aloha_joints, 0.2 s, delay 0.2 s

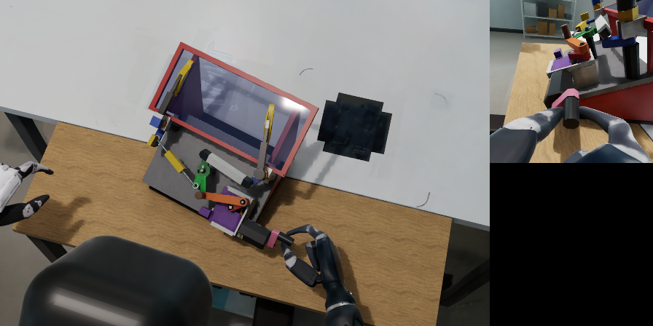R joints -6 4 -15 -25 -28 21 51, 385 -93 101, 22 94 -26, 97 -19 12, 14, tips 1 93 167, 1 132 180, -12 97 120, -32 101 120, -51 103 119. L joints 18 47 30 -44 12 11 -21, 310 324 214, 53 -50 -69, 82 8 57, 37, tips -13 106 157, -14 164 162, 5 116 106, 20 117 104, 41 119 105. Camera -16 -147 1315, 39 13 -91, 31 -95 0
[0.311, 0.815, 0.522, -0.763, 0.207, 0.195, -0.366, 0.41, -0.013, 0.106, 0.157, -0.014, 0.164, 0.162, 0.005, 0.116, 0.106, 0.020, 0.117, 0.104, 0.041, 0.119, 0.105, -0.100, 0.066, -0.261, -0.433, -0.495, 0.359, 0.893, 0.16, 0.001, 0.093, 0.167, 0.001, 0.132, 0.180, -0.012, 0.097, 0.120, -0.032, 0.101, 0.120, -0.051, 0.103, 0.119]

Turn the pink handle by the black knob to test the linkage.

[0.303, 0.814, 0.520, -0.768, 0.209, 0.199, -0.364, 0.44, -0.013, 0.106, 0.157, -0.014, 0.164, 0.162, 0.005, 0.116, 0.106, 0.020, 0.117, 0.104, 0.041, 0.119, 0.105, -0.059, 0.082, -0.252, -0.479, -0.493, 0.346, 0.897, 0.00, 0.001, 0.093, 0.167, 0.001, 0.131, 0.180, -0.012, 0.097, 0.120, -0.032, 0.101, 0.120, -0.051, 0.103, 0.119]
